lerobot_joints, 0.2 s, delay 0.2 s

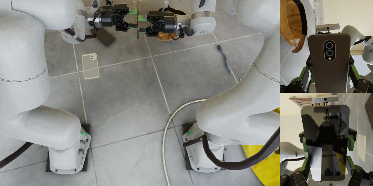R joints -12 28 17 -128 89 98 -64, 488 -4 201, 1 100 0, -1 0 -100, 77. L joints -14 31 10 -122 -96 88 62, 520 1 198, -1 -100 -1, 1 -1 100, 88. Camera -118 23 920, 35 -4 -94, -1 -100 4
{"right_j1.pos": -12.1, "right_j2.pos": 27.9, "right_j3.pos": 17.0, "right_j4.pos": -128.3, "right_j5.pos": 89.0, "right_j6.pos": 98.1, "right_j7.pos": -64.2, "right_grip.pos": 88, "left_j1.pos": -13.7, "left_j2.pos": 30.9, "left_j3.pos": 10.3, "left_j4.pos": -121.9, "left_j5.pos": -95.8, "left_j6.pos": 87.6, "left_j7.pos": 62.4, "left_grip.pos": 100}

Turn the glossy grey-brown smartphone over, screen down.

{"right_j1.pos": -12.1, "right_j2.pos": 27.9, "right_j3.pos": 17.0, "right_j4.pos": -128.3, "right_j5.pos": 89.0, "right_j6.pos": 98.1, "right_j7.pos": -64.2, "right_grip.pos": 43, "left_j1.pos": -13.7, "left_j2.pos": 31.3, "left_j3.pos": 10.0, "left_j4.pos": -121.0, "left_j5.pos": -96.4, "left_j6.pos": 87.7, "left_j7.pos": 62.1, "left_grip.pos": 100}
